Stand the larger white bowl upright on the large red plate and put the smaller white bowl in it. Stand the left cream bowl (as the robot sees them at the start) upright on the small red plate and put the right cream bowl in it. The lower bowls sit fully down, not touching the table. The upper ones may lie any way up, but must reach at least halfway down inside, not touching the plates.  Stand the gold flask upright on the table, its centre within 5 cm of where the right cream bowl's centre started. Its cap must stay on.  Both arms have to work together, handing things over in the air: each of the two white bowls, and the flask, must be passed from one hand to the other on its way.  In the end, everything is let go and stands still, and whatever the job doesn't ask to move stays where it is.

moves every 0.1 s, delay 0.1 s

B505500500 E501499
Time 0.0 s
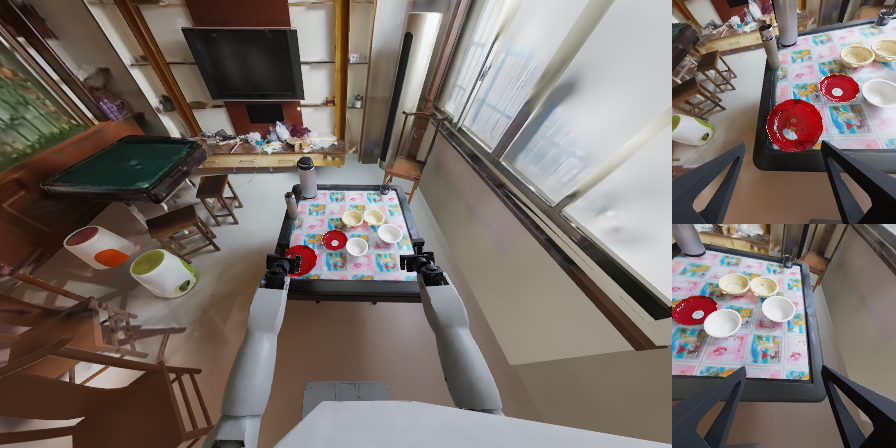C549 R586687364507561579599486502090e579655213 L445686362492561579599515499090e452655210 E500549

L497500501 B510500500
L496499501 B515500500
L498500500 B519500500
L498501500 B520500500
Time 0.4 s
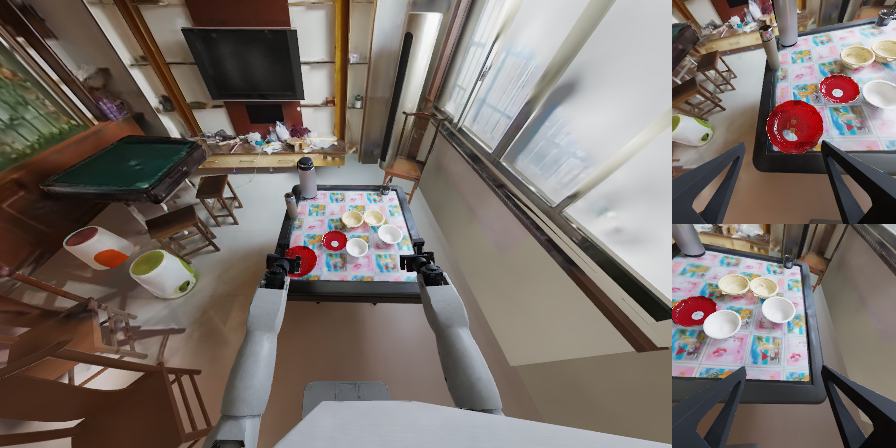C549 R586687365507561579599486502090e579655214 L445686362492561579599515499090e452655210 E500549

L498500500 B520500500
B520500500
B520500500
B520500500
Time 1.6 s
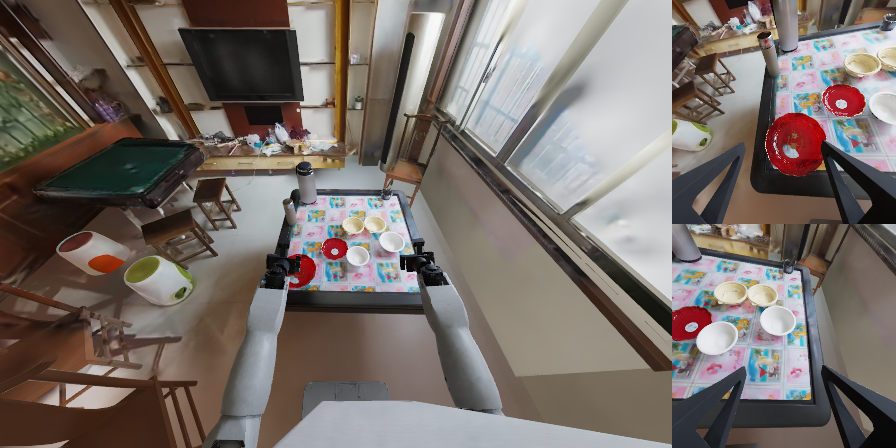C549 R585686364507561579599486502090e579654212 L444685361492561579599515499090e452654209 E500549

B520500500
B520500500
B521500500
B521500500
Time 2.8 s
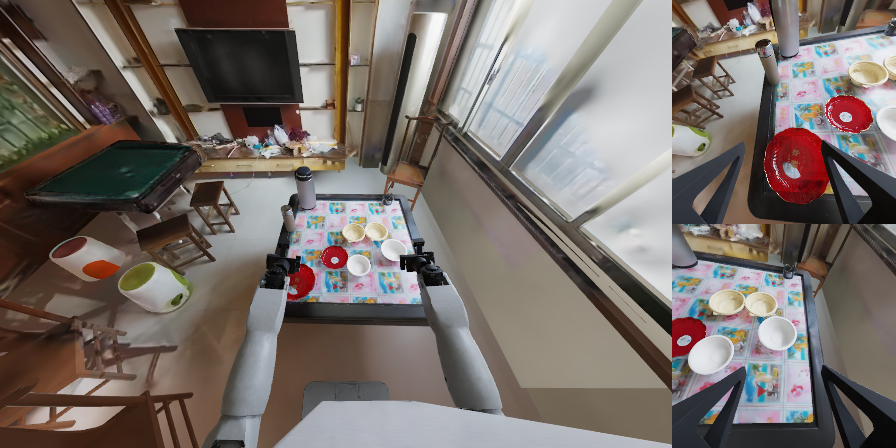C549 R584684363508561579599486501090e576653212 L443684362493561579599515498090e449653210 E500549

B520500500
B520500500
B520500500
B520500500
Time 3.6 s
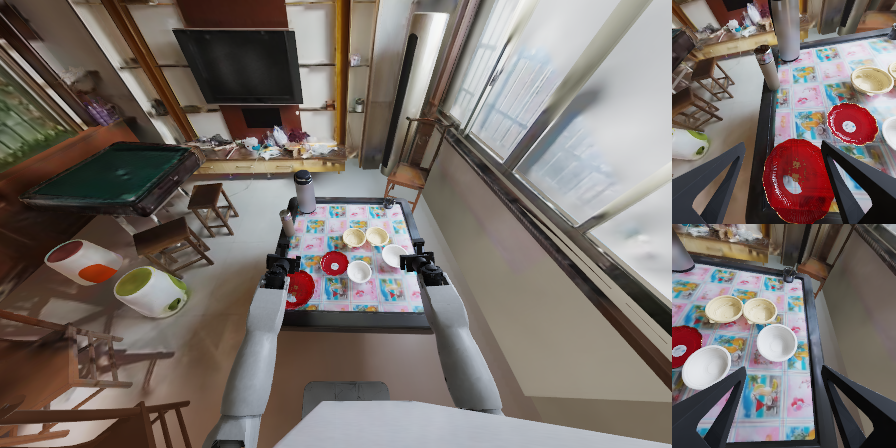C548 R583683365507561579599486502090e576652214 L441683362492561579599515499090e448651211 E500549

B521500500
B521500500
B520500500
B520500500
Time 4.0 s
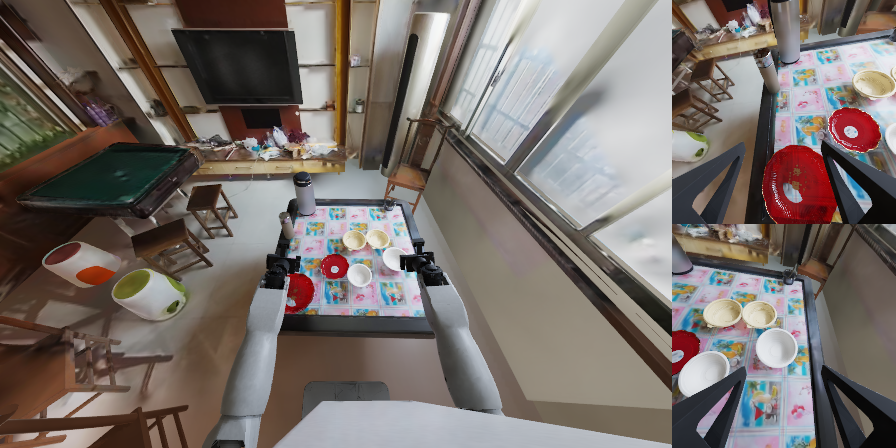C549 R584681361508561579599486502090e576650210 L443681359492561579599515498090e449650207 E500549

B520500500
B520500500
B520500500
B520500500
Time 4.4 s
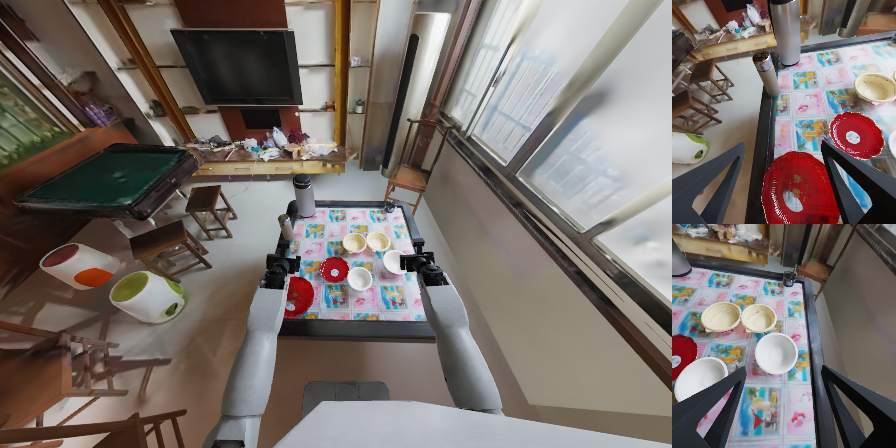C549 R585685363507561579599486502090e577654212 L443685361492561579599515498090e450654209 E500549

B520500500
B520500500
B520500500
B520500500
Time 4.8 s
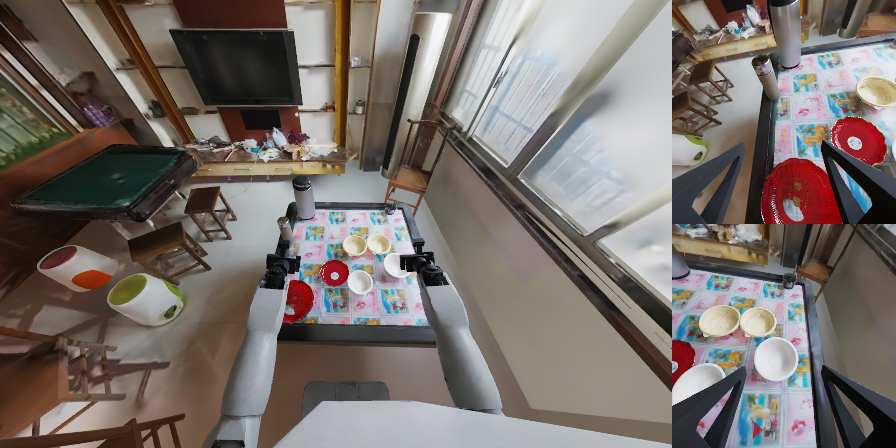C549 R584683365508561579599486501090e575652214 L443683365493561579599515497090e447652213 E500549

B520500500
B520500500
B520500500
B520500500
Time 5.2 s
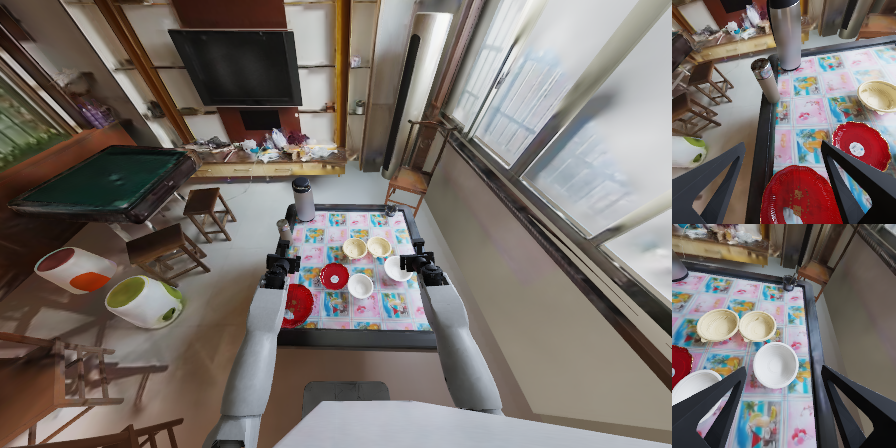C548 R586681364508561579599486501090e577650213 L445681363493561579599515498090e450650211 E500549

B521500500
B521500500
B521500500
B520500500
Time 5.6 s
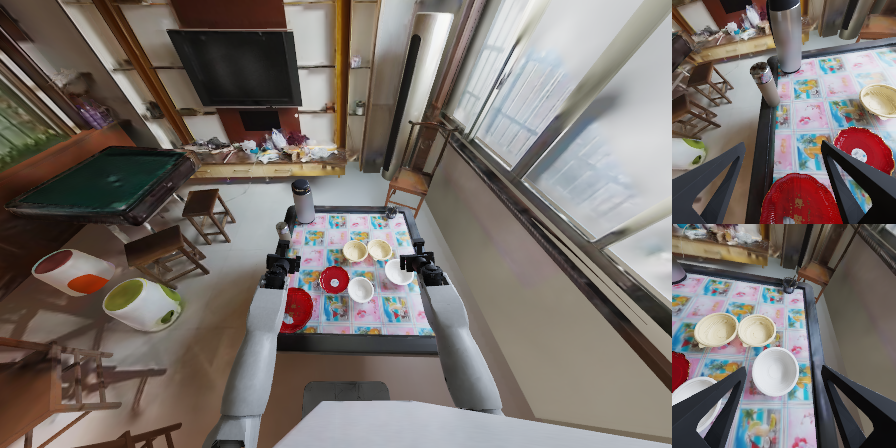C548 R585684367507561579599486502090e578652216 L444683365492561579599515499090e451652213 E500549

B520500500
B520500500
B520500500
B520500500
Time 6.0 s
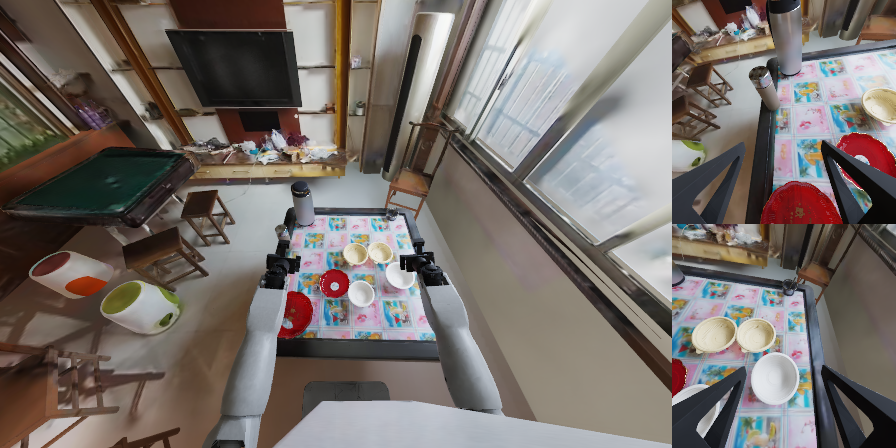C549 R586684364507561579599486502090e579653213 L445684362492561579599515498090e451653210 E500549

B520500500
B520500500
B520500500
B520500500
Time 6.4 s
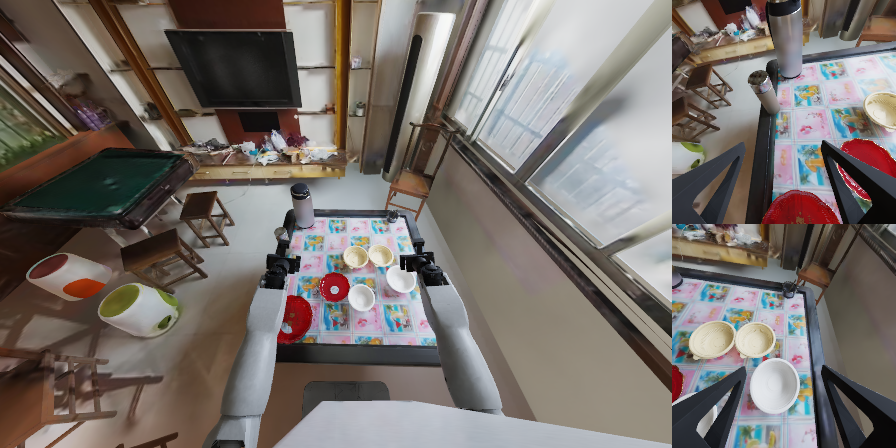C549 R582684362508561579599486501090e574652211 L441683361492561579599515498090e447652209 E500549

B520500500
B520500500
B520500500
B520500500
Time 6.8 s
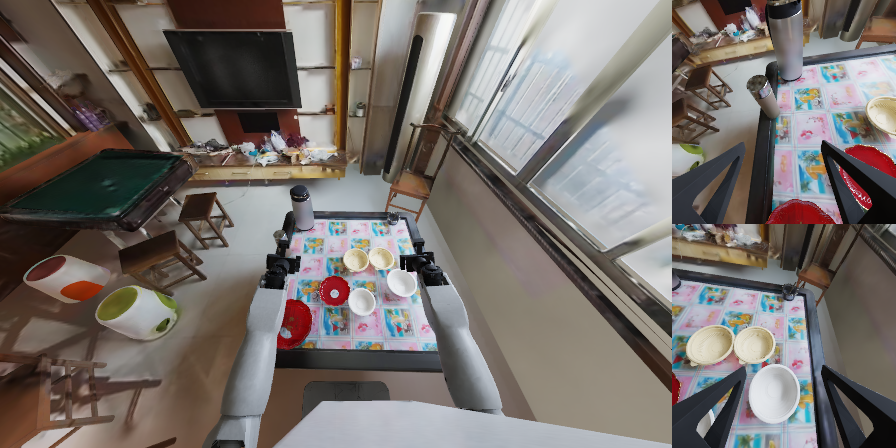C550 R587685362507561579599486503090e581654210 L446685358491561579599515499090e453654207 E500549

B520500500
B520500500
B520500500
B520500500
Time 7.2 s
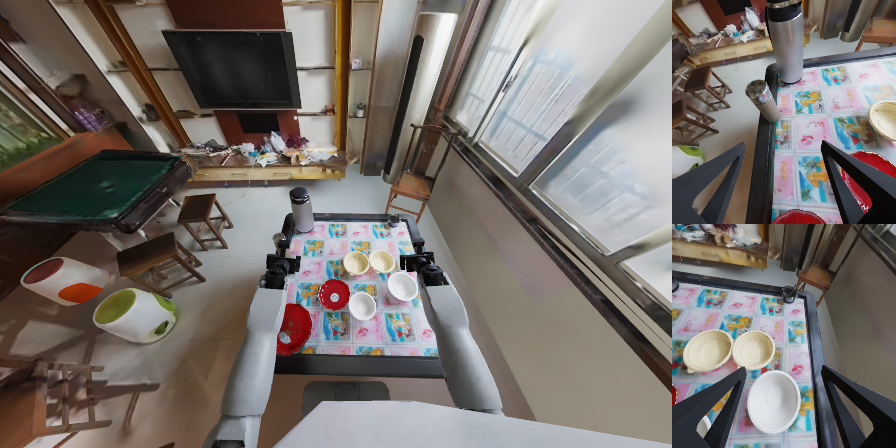C548 R585683365508561579599486501090e577652213 L444683363492561579599515498090e450651211 E500549

B520500500
B520500500
B521500500
B521500500
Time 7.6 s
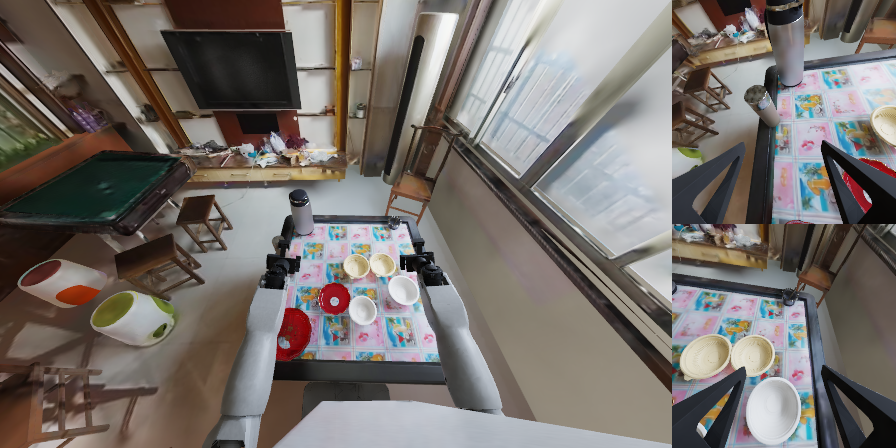C549 R585685366507561579599486503090e579654215 L444685362491561579599515499090e452654211 E500549

B521500500
B520500500
B520500501
B520500500
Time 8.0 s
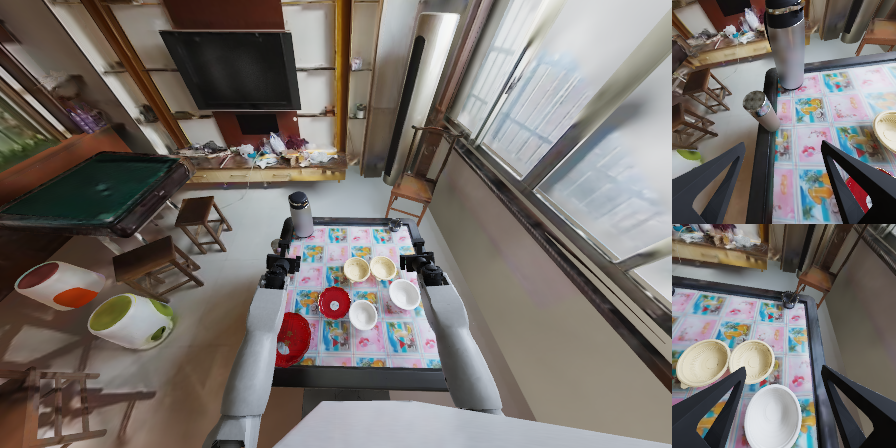C549 R586685366506561579599486503090e581653214 L445684361491561579599515500090e454653210 E500549

B520500500
B515500500
B510500500
B506500500
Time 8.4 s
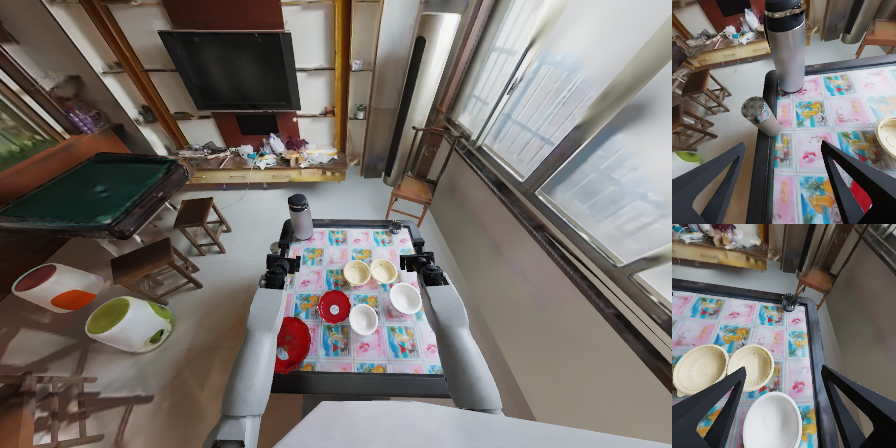C549 R586682365507561579599486502090e578651213 L445682363492561579599515498090e451651211 E500549

hold
hold
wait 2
R502504497498500502495 L503503495498500498500
R504509494496500504495 L506505490496500496500
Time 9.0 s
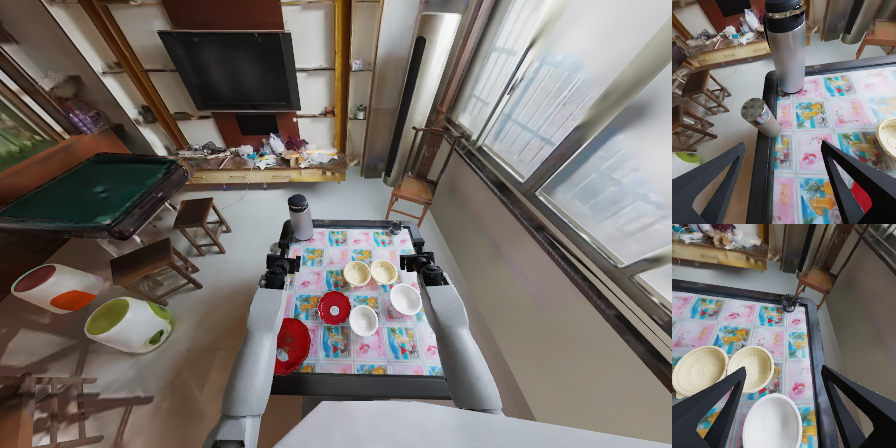C549 R586682364507561579599486502088e578651213 L445682362492561579599515498090e451651210 E500549

R509517488492500507492 L511509478492500492491
R512522484489499510495 L514513469488501490490
R510516489492500507500 L512510477492501493495
R513516489492500506495 L511509479492500493495
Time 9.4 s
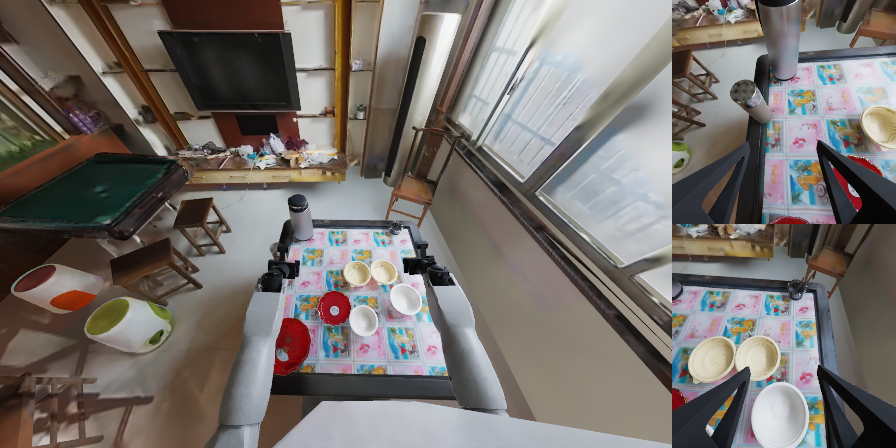C549 R588687361499570572600497504079e580651213 L448685354499570571600506497079e452651207 E500549

R511521485489500509494 L515511473490500490500
R509518488491500507500 L513507479492500492500
R511517489492500506495 L513510476491500492495
R512520486490499509495 L515512471489500490495
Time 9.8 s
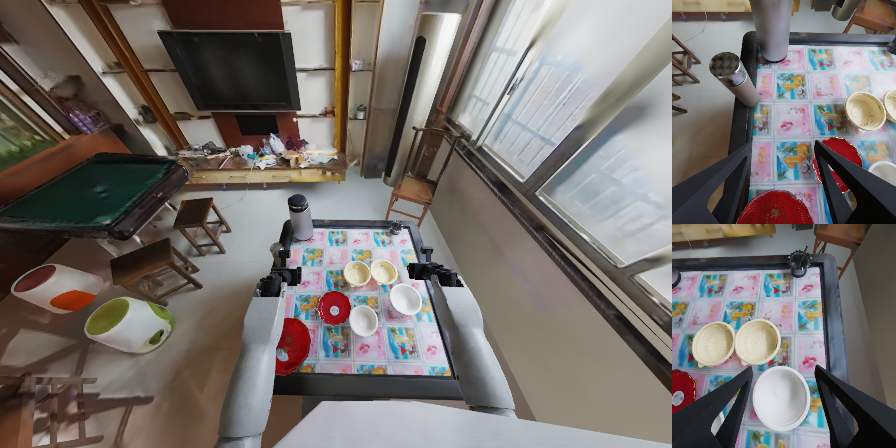C549 R592695355492578562600508503073e583650214 L453688346507577564600494497073e452650203 E500549

R511517488491500507500 L510511473490502492500e424486492
R514516489491500506495 L504514465487501492495e419481493
R512519487490499510495e572482502 L507517459484501490495e425479494
R513517487490498508500e571480502 L508514465487502492500e441482496
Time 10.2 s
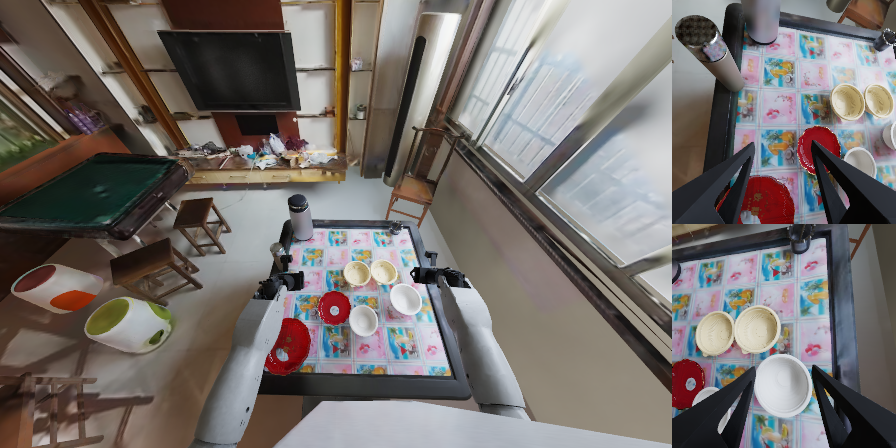C549 R595701351485582555598517501066e588649214 L458690341515581557599483498067e438648202 E500549

R527524481487500508494e576475506 L511515463486502490496e453483495
R530527479485500510494e577470510 L508515463486501490500e462485495
R525522483488500508500e562473510 L504509476491501495500
R525524482486500509495e556472514 L505508479492501495494
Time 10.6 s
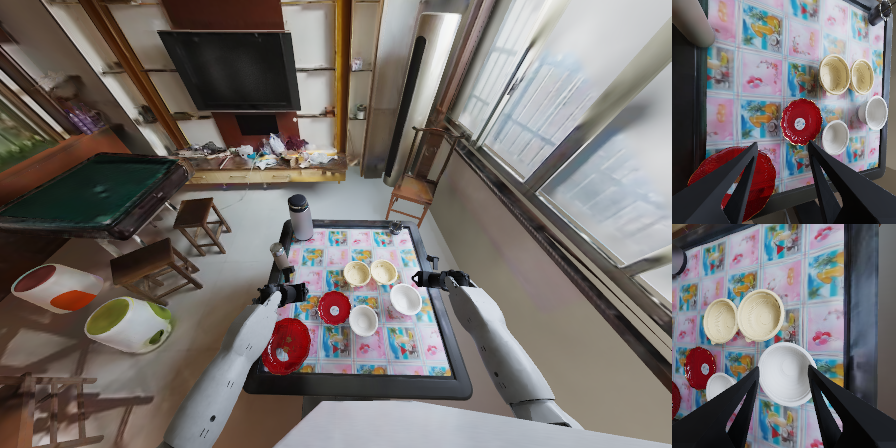C549 R595706347473585545596529502058e608644215 L464696327529587541595468501059e421642200 E500549

R528525481485500510495e552471518 L513510473490501491494e480491497
R527517488490500506500e539476515 L511509477492501493500e477489500
R526514490491500506495e531479516 L505511476491501494496
R520516489490500508495 L503509478491499493495
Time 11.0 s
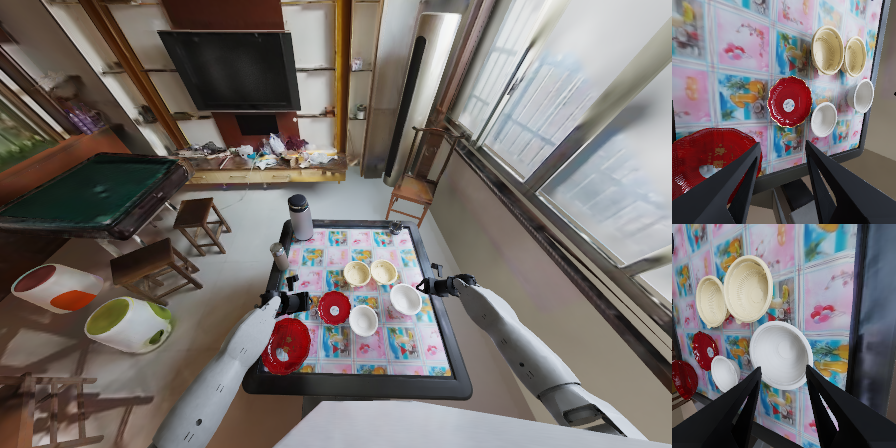C549 R602717339460587528591542496052e626634221 L470699316540587528590457503052e414639199 E500549

R516512494492501506500 L507509479492500494500e485492499
R513510495494501504500 L509510478492501495500e480489502
R510509494495500505500e515486515 L503509481493501496500
R509508495495500505500e514486516 L496506490495499497500
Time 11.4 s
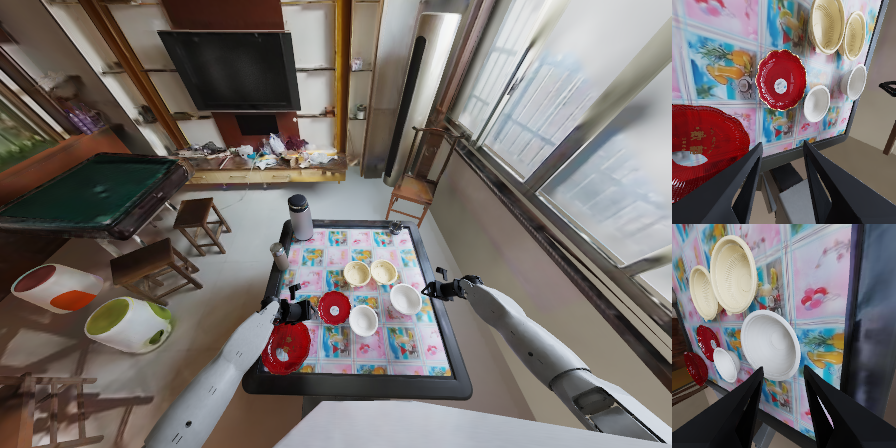C549 R606722335452586519586550491048e633629226 L475703307549585517586449509048e409636198 E500549

R511505498496500503500 L502504490496500496500e481489507
R514501502497501501500 L505504490496500497500e475486511
R508501502498500501500 L498505493497501499500
R503503499498500502500e510489512 L493501501499500500500
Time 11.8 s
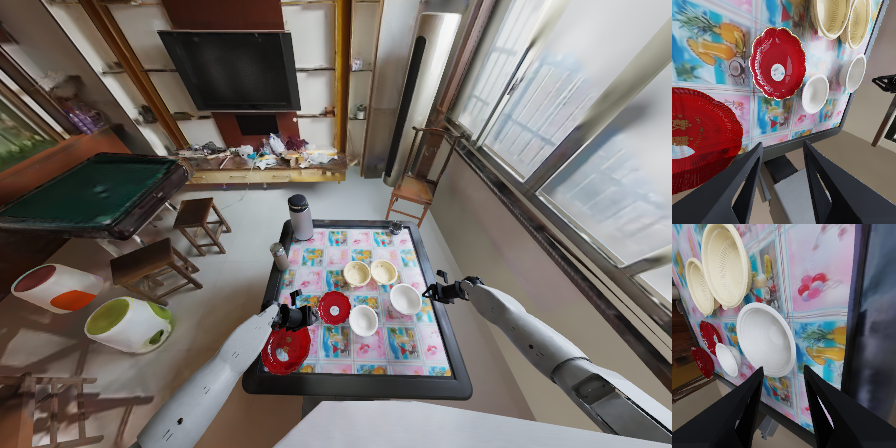C549 R608725333448584514584553488048e635626231 L478705301554584512583445512048e404634199 E500549

R504504498498500502500e511487512 L497500500499500499500e482488512
R508501501498500502500 L503502495498500498500e478485514
R512498506 L498502495498500499500
R507500503499500500500 L493500503
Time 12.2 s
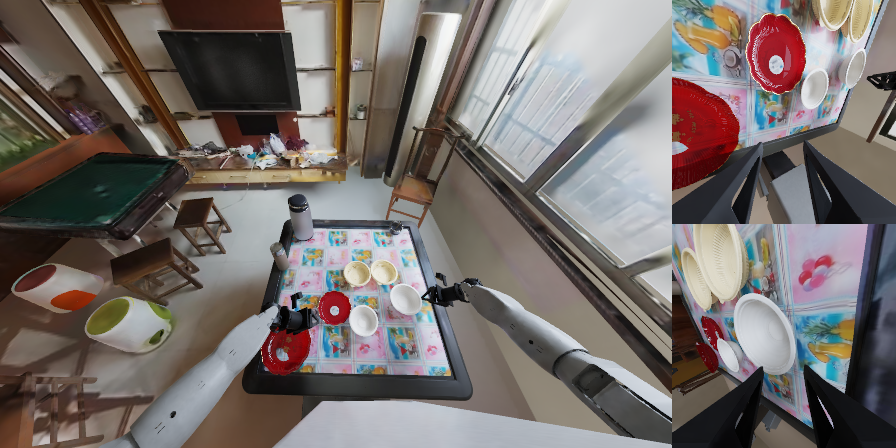C549 R608727331444582510581557487048e638623235 L478706299556583509582444513048e398630203 E500549

R502501500e506493507 L498499502e488492510
R501502499e506493505 Le489492510
R503498503 L495499503
R506496506 L495498507
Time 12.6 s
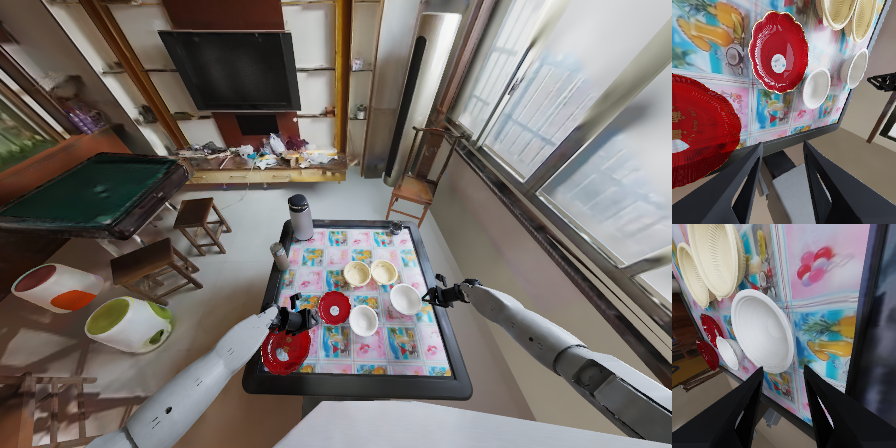C549 R607729329443582508581557486048e639621236 L478706298556583508581444514048e395627205 E500549

R504497504 L499499502
hold
hold
hold
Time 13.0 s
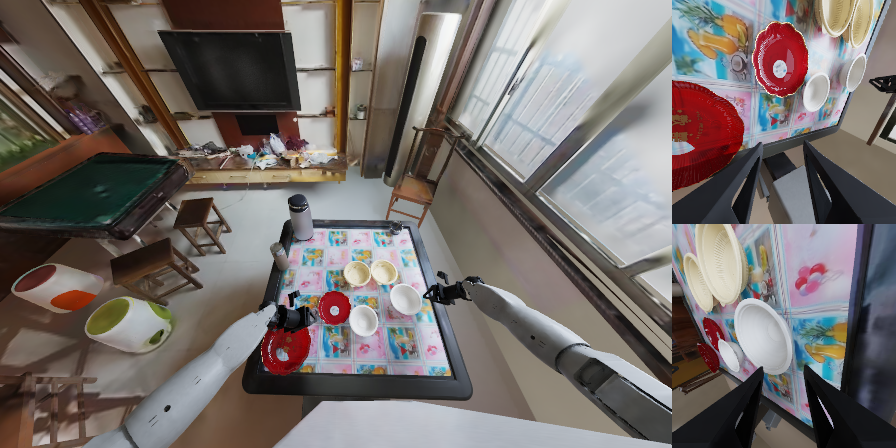C549 R609727332444582510581557486048e639621237 L476706300555583510582444514048e394627205 E500549

hold
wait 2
R498506500
R497511500500501500500
R492518500
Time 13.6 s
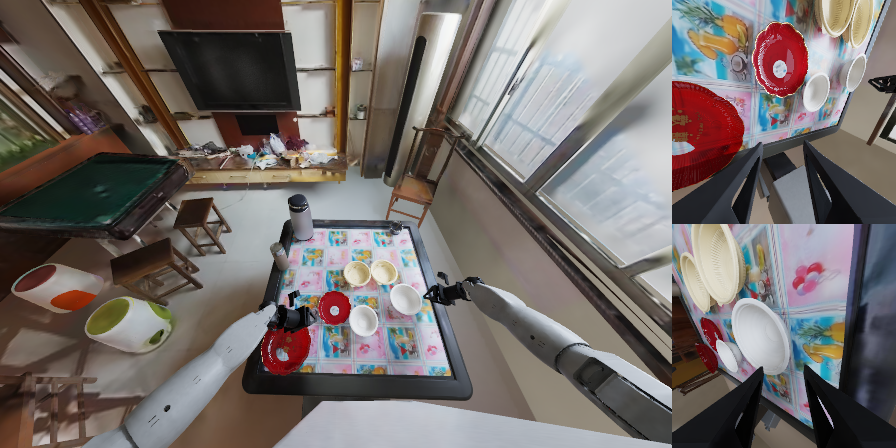C549 R610728331445583510582556486048e639621238 L476705300555583510582444514048e394627206 E500549

R485523501e488506513
R479523502e487506516
R482517507
R489509510
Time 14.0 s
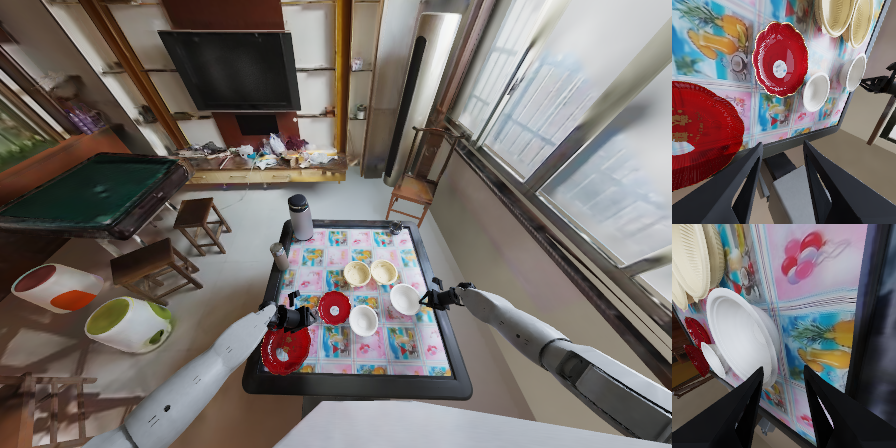C549 R606738329446583508582555485048e635623241 L476705300555583510582444514048e394627206 E500549

R491508505
R494505501501500501460
R497502499500500501460e501498503
R499500499500500500467e503497502
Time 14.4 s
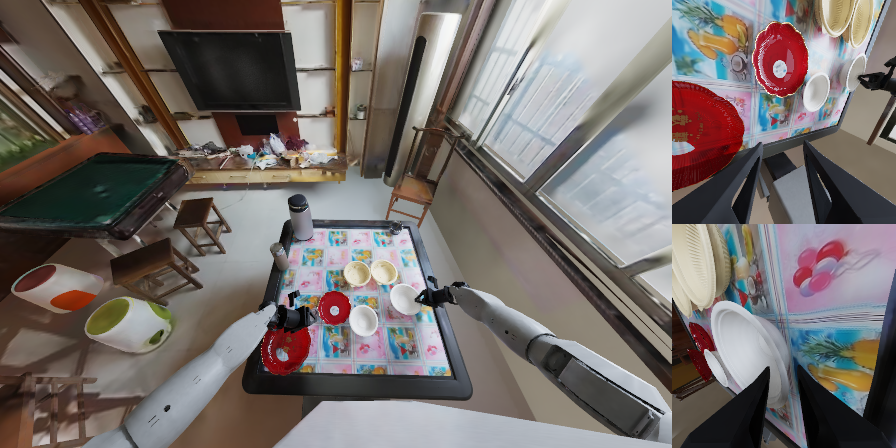C549 R602740332444582510581557486022e631625244 L476705300555583510582444514048e394627206 E500549

R501499501500500500488
R501499501500500500492
R500500501500500500492
R499500500500500500492
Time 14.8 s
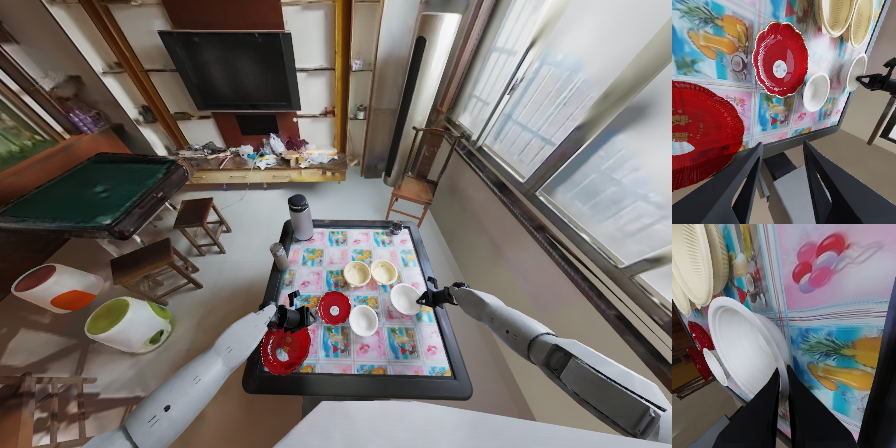C549 R602740332444582510581557486009e632624244 L476705300555583510582444514048e394627206 E500549

R499491500
R499482500
R496468499
R494461495
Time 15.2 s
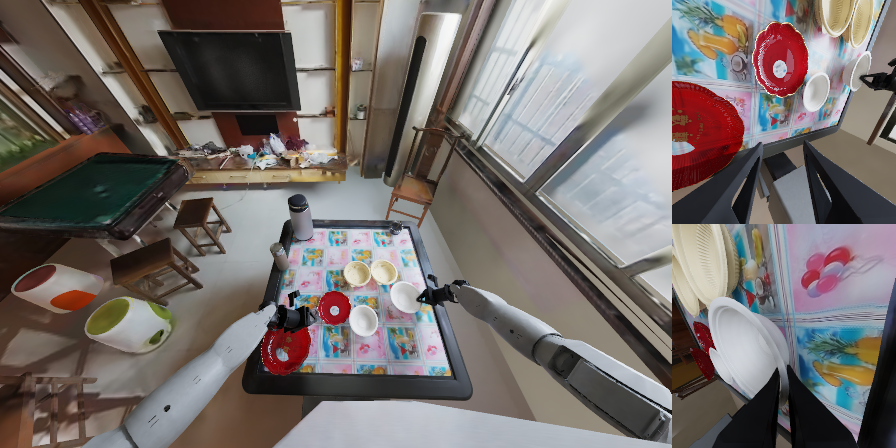C549 R601737333444582510581557486009e634623243 L476705300555583510582444514048e394627206 E500549

R481472487e524483485
R471488482e516489490
R471494485
R465494489
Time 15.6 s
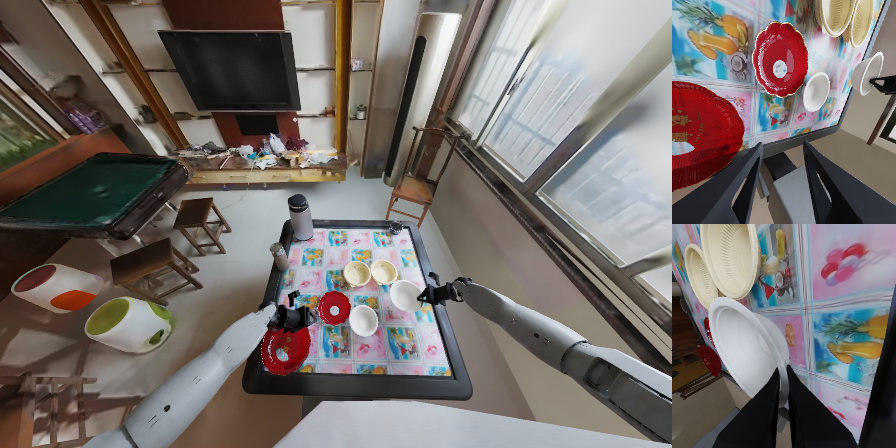C549 R596725330446584510582555485009e643617237 L476705300555583510582444514048e394627206 E500549

R463496488
R462499485
R472500488e502497501
R472499489e503496503
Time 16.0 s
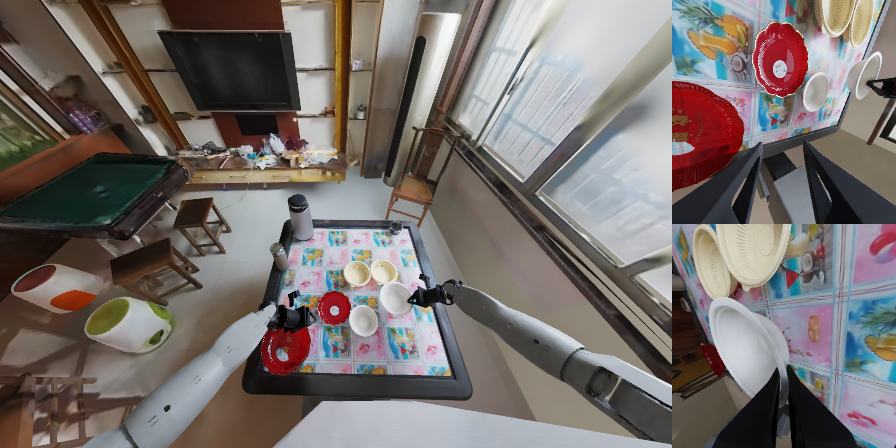C549 R583724326445583511582556485009e642619235 L476705300555583510582444514048e394627206 E500549

R471496493
R468491497
R476495495
R475498490
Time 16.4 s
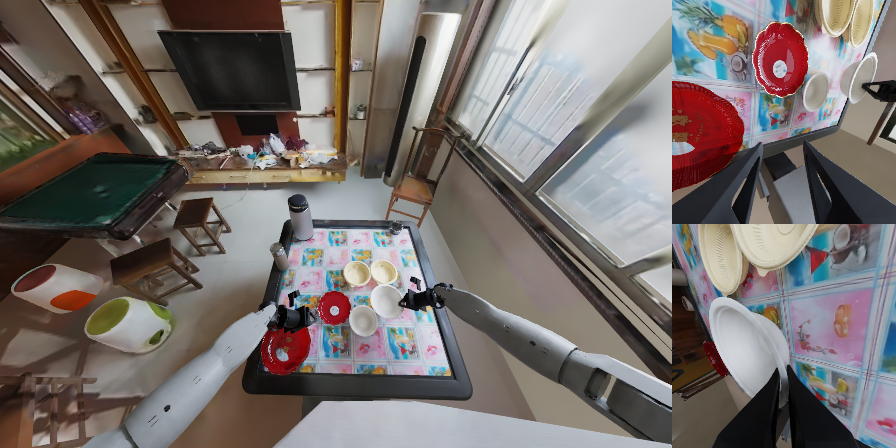C549 R572722323445583511582556486009e642619235 L476705300555583510582444514048e394627206 E500549

R468500487
R460498484e495505500
R469498489e497502503
R473497491
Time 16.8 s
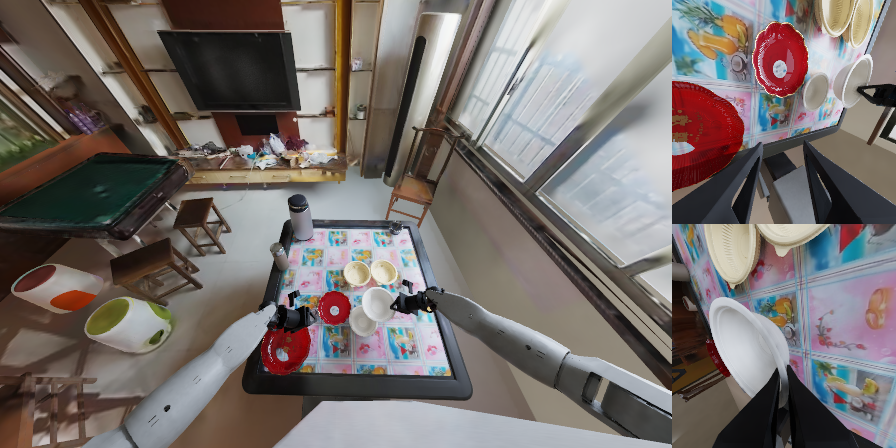C549 R561723318445583510582556485009e640621234 L476705300555583510582444514048e394627206 E500549

R472495496
R462494492
R475497492
R470497490
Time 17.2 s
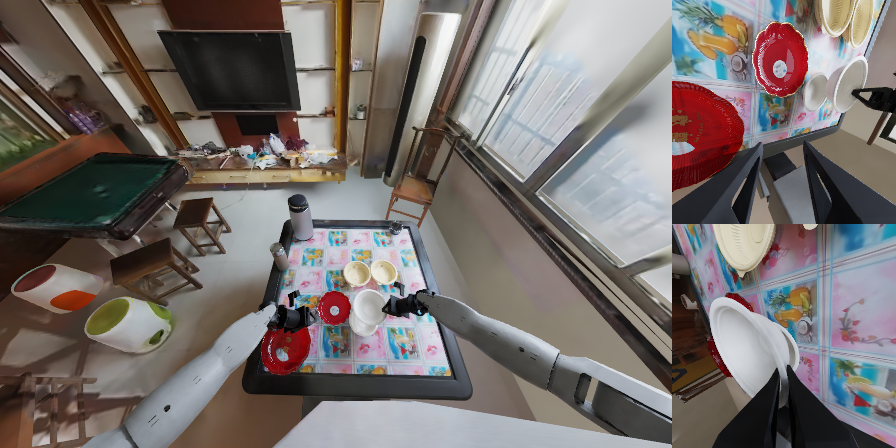C549 R551721316446583511582555486009e638623235 L476705300555583510582444514048e394627206 E500549

R468498487
R461498485
R473499488
R470498488
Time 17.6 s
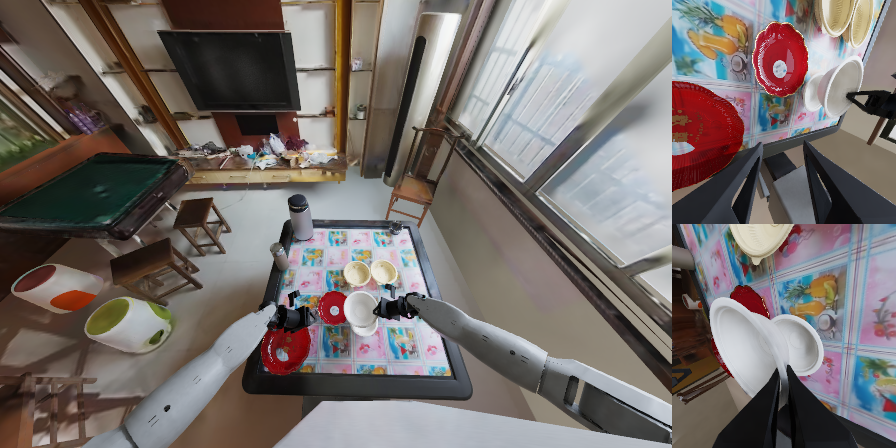C549 R542720314446584512582555486009e635626234 L476705300555583510582444514048e394627206 E500549

R468498488
R462497486
R474498489e487511493
R472497489e485512492
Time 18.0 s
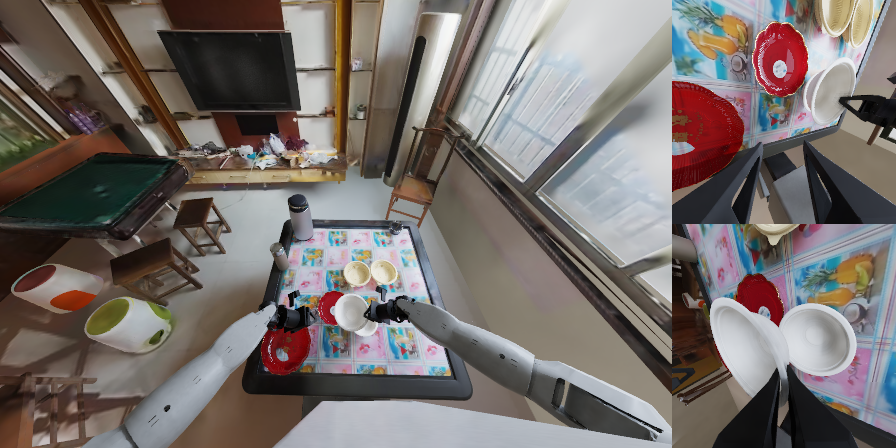C549 R532720311446584512582555486009e630629234 L476705300555583510582444514048e394627206 E500549

R475500488
R474499489
R479498492
R482497493
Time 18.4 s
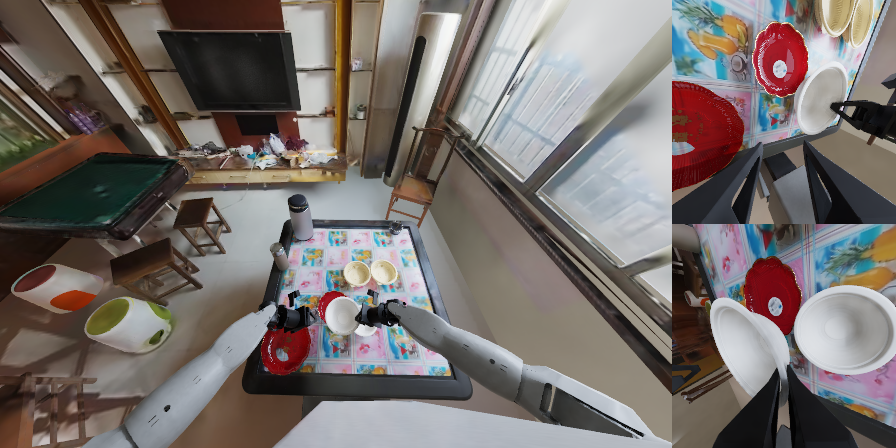C549 R522719307445583511582556485008e625633232 L476705300555583510582444514048e394627206 E500549

R487499494
R490501494
R491501494
R490500495
